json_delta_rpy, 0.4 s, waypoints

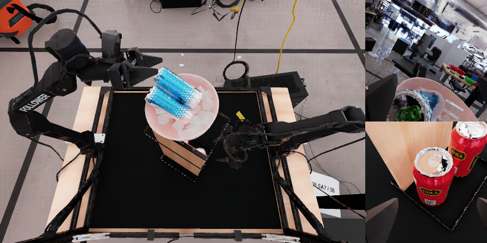R -38 -134 148, -9 76 -64, 99 12 0, 77. L 69 78 561, 3 -100 9, -86 2 51, 78. Camera -249 6 924, 41 1 -91, 1 -100 -1

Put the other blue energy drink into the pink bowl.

{"right": {"position": {"x": 0.0, "y": -0.1, "z": -0.1}}, "left": {"position": {"x": 10.2, "y": 37.2, "z": 21.1}, "rotation": {"roll": 0.1, "pitch": 0.0, "yaw": 0.2}, "grip": 1.00}}
